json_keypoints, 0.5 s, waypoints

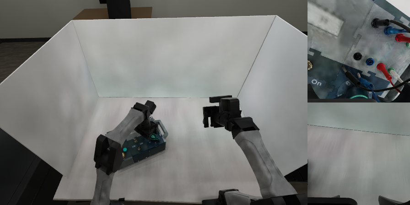R 335 -284 242, 75 2 -66, 3 -100 0, 73. L 354 23 107, 9 -6 -99, 72 -68 11, 51. Camera -89 28 878, 68 -3 -73, -8 -100 -3
{"right": {"points": [244.2, -286.8, 320.5, 333.4, -237.6, 241.8, 336.1, -330.8, 241.8]}, "left": {"points": [343.7, 30.6, 226.0, 380.4, -1.2, 110.6, 328.6, 47.4, 102.8]}}

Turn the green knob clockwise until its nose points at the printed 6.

{"right": {"points": [244.2, -286.8, 320.4, 333.4, -237.6, 241.7, 336.0, -330.8, 241.6]}, "left": {"points": [343.2, 30.2, 226.1, 364.9, -0.9, 109.2, 342.0, 47.5, 104.4]}}
